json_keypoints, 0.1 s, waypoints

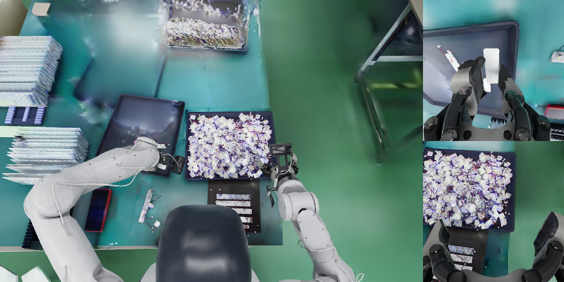R 461 -244 222, 82 12 -56, 14 -99 -2, 121. L 480 205 67, 20 -2 -98, -95 26 -19, 16. Camera 79 -21 1220, 41 1 -91, 2 -100 0
{"right": {"points": [362.5, -259.0, 290.0, 450.8, -174.6, 223.5, 470.3, -313.8, 221.2]}, "left": {"points": [456.1, 208.0, 184.7, 462.4, 210.1, 63.5, 496.7, 200.8, 70.5]}}

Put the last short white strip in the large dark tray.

{"left": {"points": [491.3, 225.4, 161.9, 507.0, 226.4, 42.1, 534.3, 222.9, 49.0]}}
